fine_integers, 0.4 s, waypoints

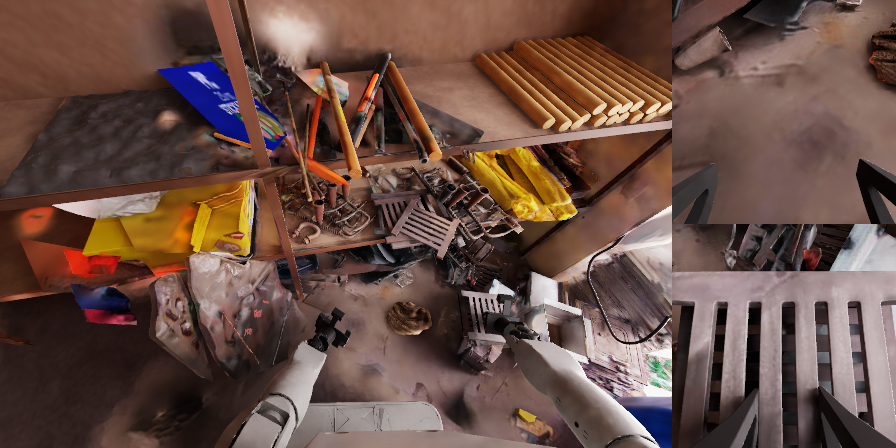R 443 -509 210, 59 -9 -80, -14 -99 0, 36. L 455 41 120, 63 -44 -64, -57 -82 1, 89. Base. Camera 159 63 1212, 57 -1 -82, -2 -100 1
44308,-50937,20998,29319,-2046,9686,3638,45467,4060,12020,25165,-7860,11683,8926,0,0,0

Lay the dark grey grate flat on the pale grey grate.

44555,-51602,21300,29226,-2132,9856,0,45411,4081,12010,25227,-7753,11685,8919,-54,-17,-8
